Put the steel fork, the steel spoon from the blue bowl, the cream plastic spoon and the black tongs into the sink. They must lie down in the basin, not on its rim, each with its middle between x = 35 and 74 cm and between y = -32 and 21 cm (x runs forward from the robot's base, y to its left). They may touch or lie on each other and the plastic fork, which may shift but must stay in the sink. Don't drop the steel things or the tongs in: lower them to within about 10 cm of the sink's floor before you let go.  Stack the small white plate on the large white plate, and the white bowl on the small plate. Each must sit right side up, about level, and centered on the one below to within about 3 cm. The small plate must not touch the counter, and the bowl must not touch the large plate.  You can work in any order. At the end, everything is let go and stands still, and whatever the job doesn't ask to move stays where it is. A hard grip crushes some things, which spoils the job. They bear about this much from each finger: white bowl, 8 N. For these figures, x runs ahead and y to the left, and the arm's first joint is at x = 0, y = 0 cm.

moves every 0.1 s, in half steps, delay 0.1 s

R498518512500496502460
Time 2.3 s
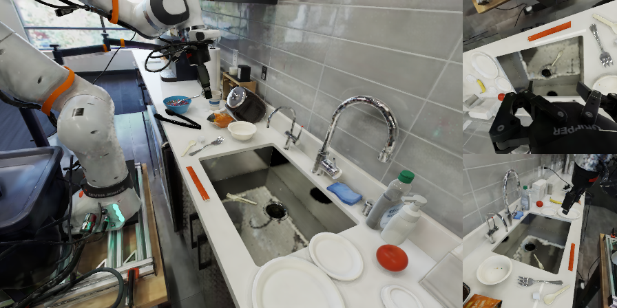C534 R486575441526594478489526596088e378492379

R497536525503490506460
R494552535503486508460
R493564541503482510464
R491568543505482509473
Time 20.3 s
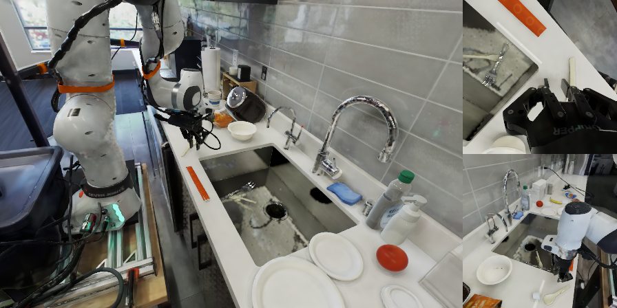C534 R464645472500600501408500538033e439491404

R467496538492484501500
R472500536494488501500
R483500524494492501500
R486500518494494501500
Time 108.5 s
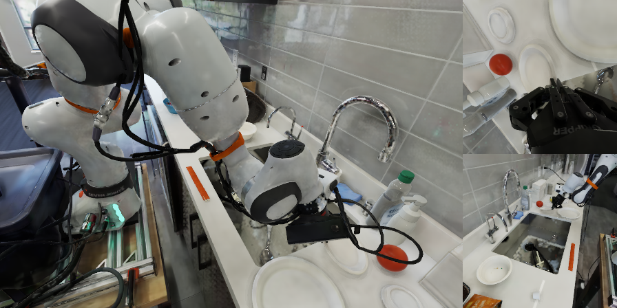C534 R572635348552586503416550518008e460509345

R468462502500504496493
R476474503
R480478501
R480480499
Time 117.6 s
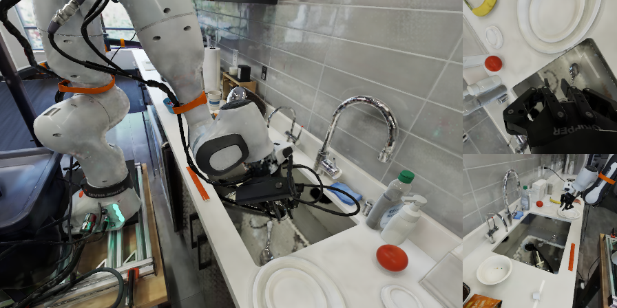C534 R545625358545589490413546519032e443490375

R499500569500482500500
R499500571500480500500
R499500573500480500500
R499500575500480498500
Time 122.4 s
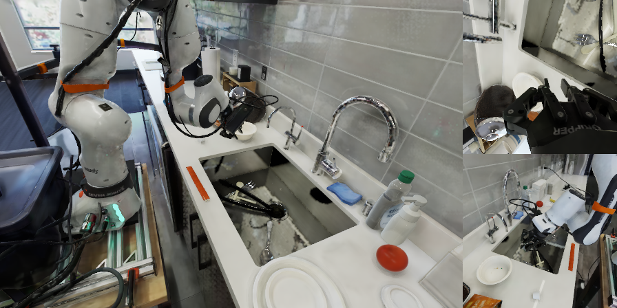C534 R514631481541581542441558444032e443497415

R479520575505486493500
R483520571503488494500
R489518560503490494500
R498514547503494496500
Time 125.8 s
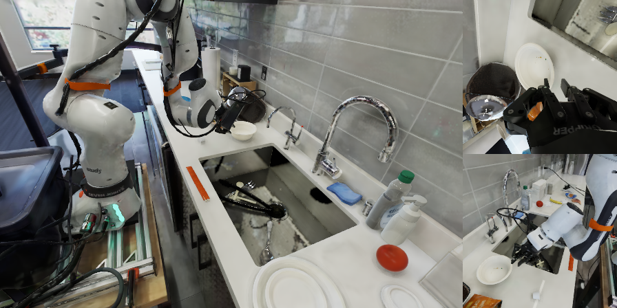C534 R508634498540577549452564440032e443503426

R498502496
hold
hold
hold
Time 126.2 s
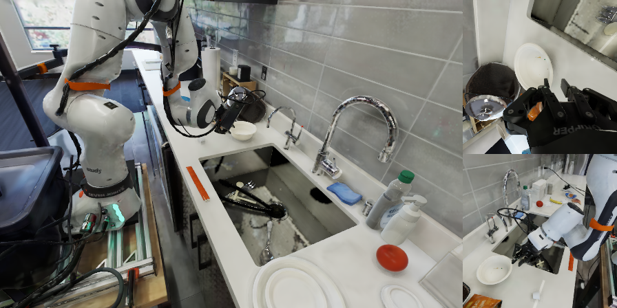C534 R507634498540577549452563439032e443503426

hold
R507514509
R514528516
R521542526
R531554534
R535562542
R538566548
R538568550
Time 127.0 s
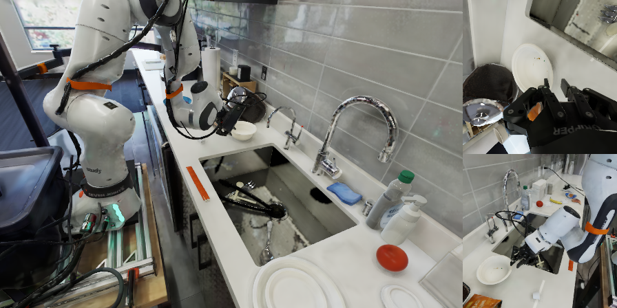C534 R510639500540578548452562439032e445507430

R538568550
R534560544
R529552539
R522540530
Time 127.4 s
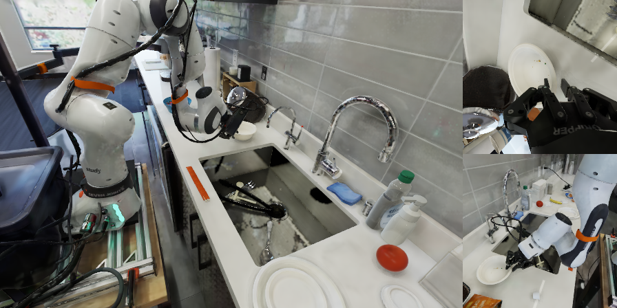C534 R513646504540578548452562438032e448512434

R517530524
R512522519504500501481
R510518517504500501481
R508516515504500501484
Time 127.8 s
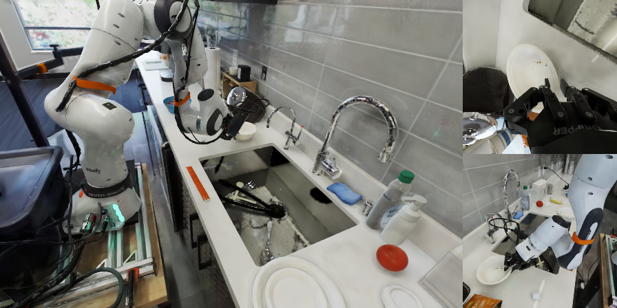C534 R515647506540578548452562439020e450515435

R506518515502500502493
R506516513
R503514510
R503508506
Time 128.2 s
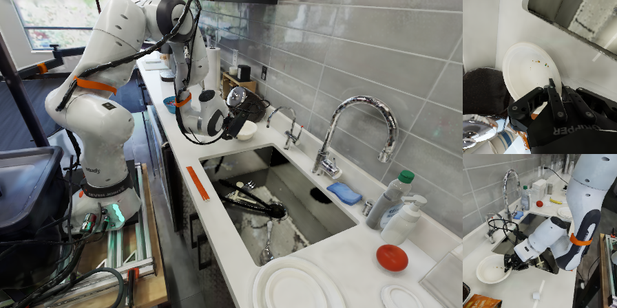C534 R515649507540578548451562439012e451516436

hold
hold
R498494498
R498494498
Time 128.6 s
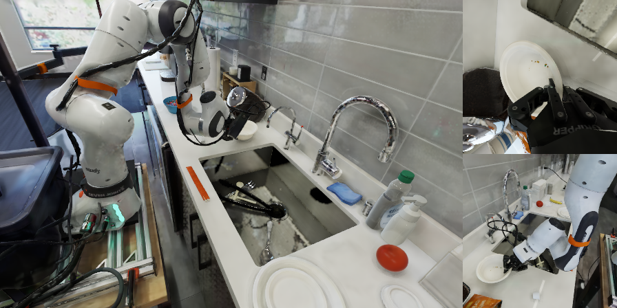C534 R516650508539578549451562439012e452517436

R498496498
R498496498
R498474496496500502500
R498452496493500505500
R497432494489500509500
R497418490483502512500
R494434487485502510500
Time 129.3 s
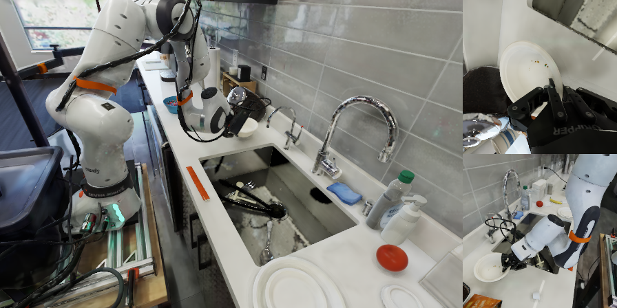C534 R516644509537580548450560438012e451513433

R492456483489502507500
R486482482493502505500
R481502480493500505500
R483508480493500505500
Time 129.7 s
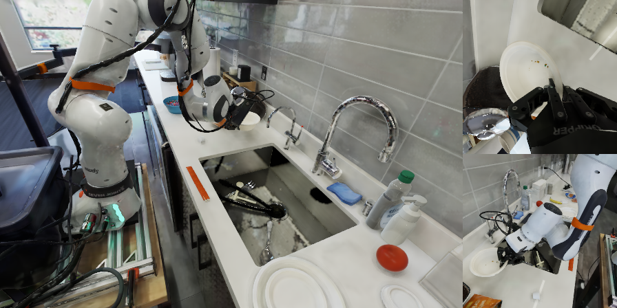C534 R517637509537581546449559437012e450508428

R486506484493500505500
R490500487494502503500
R495494491
R497492494
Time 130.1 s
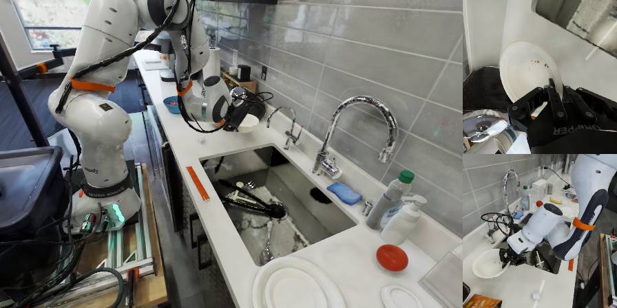C534 R516639508535583544448556435012e449507427

R498494498
hold
hold
hold
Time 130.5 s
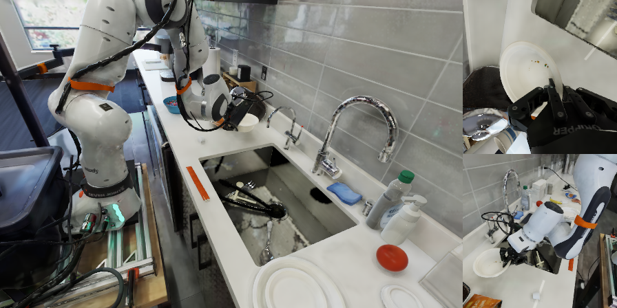C534 R515638507535583543448556435012e449506426

R502504500
R504504500
R504504501
R502502502
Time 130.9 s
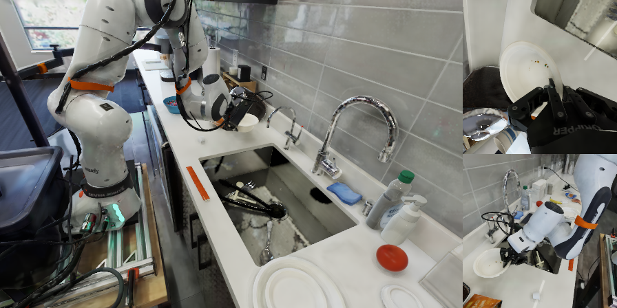C534 R515638507535583543448556435012e448506427

R502502502
R502502502
R502504502
R502504502
R502504502
R502502502
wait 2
R502500504
R505502473500502502500
R505504443498506502500
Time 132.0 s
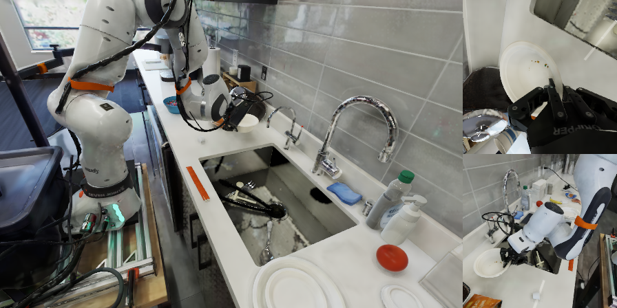C534 R515638507535583543447555436012e448506427

R505502441498508502500
R503498425497510504500
R499492415497510504500
R495486430499508504500
